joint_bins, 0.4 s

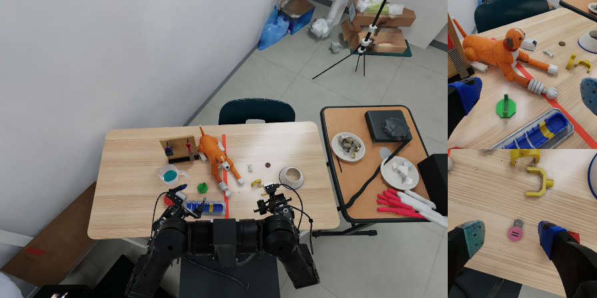R joints -32 28 4 120 26 7 -51, 207 -183 130, 53 18 -83, 30 -95 -2, 50. L joints 45 -33 -8 118 -22 -25 -5, 221 123 220, 78 -57 -26, -58 -81 4, 94. Camera -122 -6 1276, 46 1 -89, -2 -100 -1

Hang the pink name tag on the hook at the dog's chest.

168 118 106 109 121 96 63 136 128 128 128 128 128 128 128 255
